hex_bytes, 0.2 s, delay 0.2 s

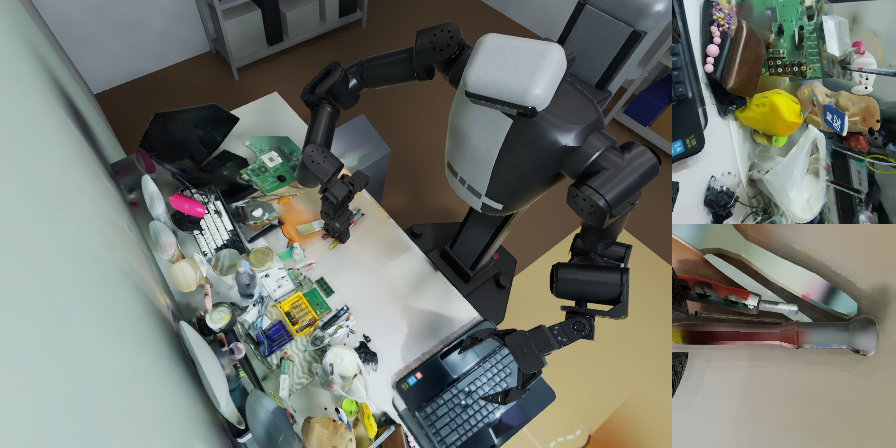R -2 1060 600, 0 100 0, 79 0 -62, 26. L 285 891 152, -77 58 -26, -32 0 95, 92. Camera 1085, 0 85 53, 100 0 0

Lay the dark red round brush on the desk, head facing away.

7FD7FE80F800800800BB1800800800800800800000
